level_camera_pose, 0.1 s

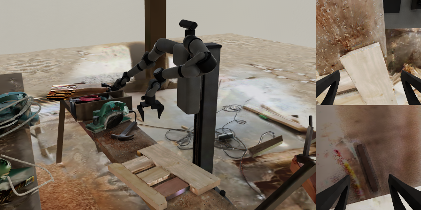R -403 841 2410, -62 77 -17, -29 -2 96, 56. L -38 686 1670, 3 100 2, 94 -4 33, 89. Camera 871, 0 34 94, 100 0 0
R399710852438577483471498596056 L491672668503600502594496533089

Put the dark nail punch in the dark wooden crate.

R400713852438577482471499596057
